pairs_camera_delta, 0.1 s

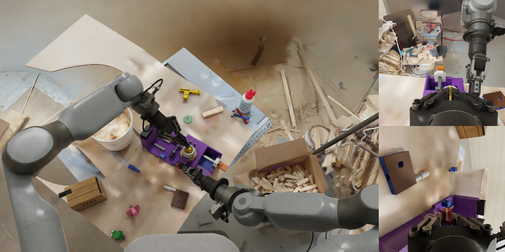R -29 150 1095, -66 -30 68, -41 -61 -68, 20. L -7 69 1057, 68 64 36, -52 77 -38, 7. Camera 1113, 1 -44 -90

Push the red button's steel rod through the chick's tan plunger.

R: position x=+2 y=+2 z=+1 rotation rx=+5.0 ry=-7.5 rz=+4.4 grip=-20 | L: position x=+0 y=+0 z=+0 grip=-1
